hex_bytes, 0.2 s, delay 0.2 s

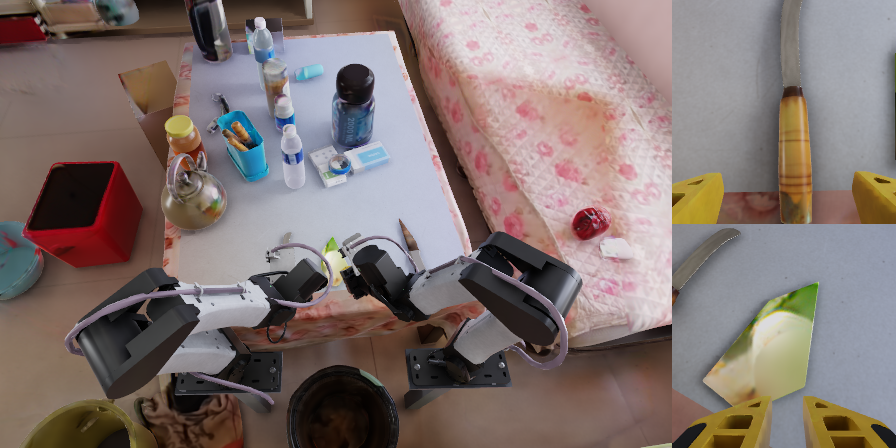R 53 838 397, -41 68 61, 83 -1 56, 15. L -103 846 361, -8 79 61, 99 1 12, 65. Camera 907, 2 85 53, 100 -2 0

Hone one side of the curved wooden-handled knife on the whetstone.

800800800800800800D947C182A84F8FF8028C7896
